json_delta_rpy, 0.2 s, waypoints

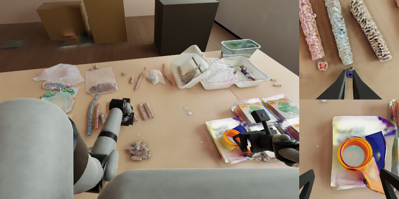R 365 -331 175, 64 10 -76, 18 -98 1, 89. L 550 185 19, 34 -3 -94, -9 -100 -1, 10. Base. Camera 61 60 706, 70 -1 -72, -1 -100 0

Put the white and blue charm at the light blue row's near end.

{"right": {"position": {"x": 0.7, "y": 0.9, "z": -0.4}, "rotation": {"roll": 0.1, "pitch": -0.1, "yaw": -0.3}}, "left": {"position": {"x": 1.2, "y": -1.0, "z": -0.2}, "rotation": {"roll": -0.4, "pitch": -0.1, "yaw": -0.1}, "grip": 0.22}, "base": {"forward": 0.0, "left": 0.1, "turn_left": 0.0}}
